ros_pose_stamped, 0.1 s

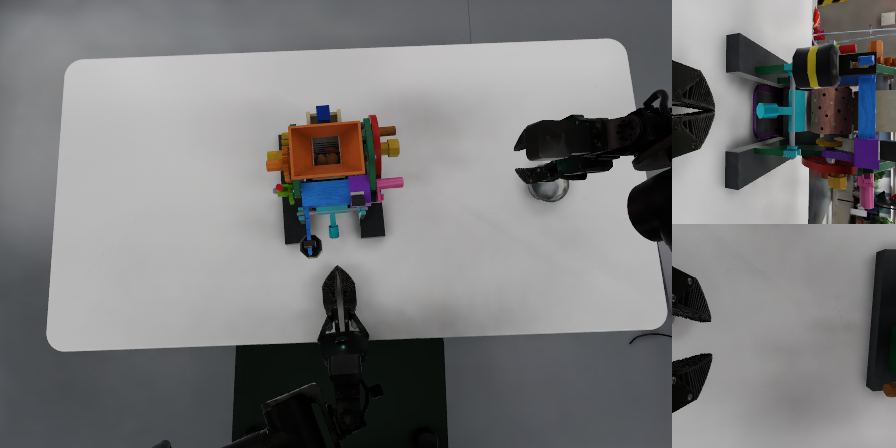R 519 -331 109, 17 27 -95, 98 2 19, 31. L 334 -4 26, 96 5 -29, 6 -100 0, 0. Camera 284 -8 867, 17 1 -99, -3 -100 -1
right_pose: {position: {x: 0.5187, y: -0.3306, z: 0.1088}, orientation: {x: -0.681, y: -0.715, z: -0.159, w: 0.030}}
right_gripper: {position: 0.0308}
left_pose: {position: {x: 0.3336, y: -0.0041, z: 0.0261}, orientation: {x: -0.803, y: -0.023, z: -0.596, w: 0.016}}
left_gripper: {position: 0.0000}

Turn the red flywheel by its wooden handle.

right_pose: {position: {x: 0.5275, y: -0.2985, z: 0.1162}, orientation: {x: -0.663, y: -0.719, z: -0.203, w: 0.050}}
right_gripper: {position: 0.0271}
left_pose: {position: {x: 0.3338, y: -0.0042, z: 0.0262}, orientation: {x: -0.803, y: -0.023, z: -0.595, w: 0.017}}
left_gripper: {position: 0.0004}
